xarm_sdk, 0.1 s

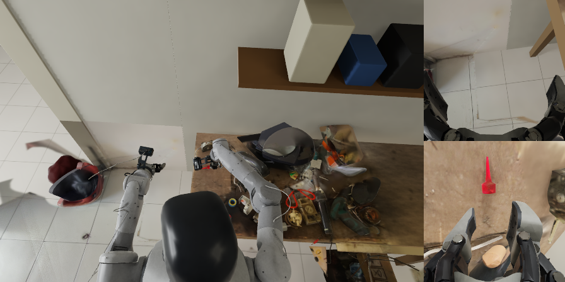R 591 -67 68, 23 19 -96, 95 19 26, 39. L 558 245 148, 81 -11 -57, -16 -99 -4, 126. Camera -89 -23 1294, 56 -3 -83, -2 -100 3
right.set_servo_cartesian([590.9, -67.0, 67.8, 164.8, -7.8, 103.2])
right.set_gripper_position(261)
left.set_servo_cartesian([558.2, 244.5, 148.5, -176.5, -55.2, -12.1])
left.set_gripper_position(850)

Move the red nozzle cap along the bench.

right.set_servo_cartesian([591.5, -65.4, 61.1, 165.0, -7.4, 104.1])
right.set_gripper_position(253)
